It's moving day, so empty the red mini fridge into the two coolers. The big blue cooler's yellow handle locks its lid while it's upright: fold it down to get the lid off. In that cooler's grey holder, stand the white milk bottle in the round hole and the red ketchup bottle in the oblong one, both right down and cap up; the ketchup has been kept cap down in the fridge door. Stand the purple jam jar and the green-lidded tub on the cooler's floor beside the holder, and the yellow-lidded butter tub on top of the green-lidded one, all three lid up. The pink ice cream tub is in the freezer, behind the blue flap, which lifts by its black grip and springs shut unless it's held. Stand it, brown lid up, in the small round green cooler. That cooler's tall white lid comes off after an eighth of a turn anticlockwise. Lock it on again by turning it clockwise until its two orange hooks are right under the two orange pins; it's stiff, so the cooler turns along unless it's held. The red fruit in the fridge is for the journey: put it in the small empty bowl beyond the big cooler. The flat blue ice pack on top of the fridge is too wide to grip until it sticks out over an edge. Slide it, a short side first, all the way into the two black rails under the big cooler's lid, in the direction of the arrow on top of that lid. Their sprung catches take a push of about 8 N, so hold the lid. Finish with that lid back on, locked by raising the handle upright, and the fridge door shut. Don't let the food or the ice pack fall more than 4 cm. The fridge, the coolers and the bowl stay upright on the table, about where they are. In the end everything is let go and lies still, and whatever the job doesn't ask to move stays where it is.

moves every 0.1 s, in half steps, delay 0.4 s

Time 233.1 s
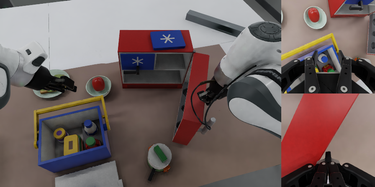C556 R560645335498599512597499523000e627574227 L437636344535589528593468483051e407573205

R401504527508510502500
R397504535508510502500
R403504534507510504500
R401504542507510504500
R400502548508510502500
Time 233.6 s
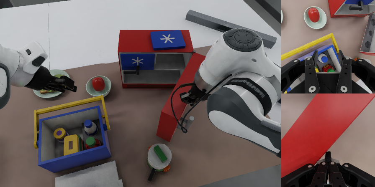C556 R545646336497599517598499519000e622573231 L437636344535589528593468483051e407573205

R409502546508510502500
R409502554510510502500
R408502564510510502500
R417500562510510500500
R419500571513510499500
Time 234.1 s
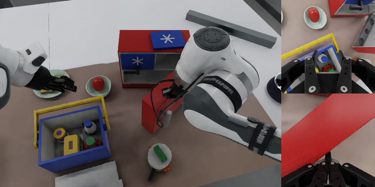C556 R530646341497598520599500515000e612571239 L437636344535589528593468483051e407573205

R419500579515510499500
R428500577515510499500
R434498577513510499500
R443498575513508499500
R449498574513508499500
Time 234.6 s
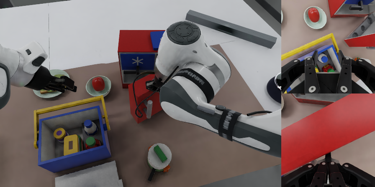C556 R517646350497597523600501510000e603572248 L437636344535589528593468483051e407573205

R453498575513508499500
R455498576513508499500
R456498578513508499500
R460496581513508499500
R463496584513510499500
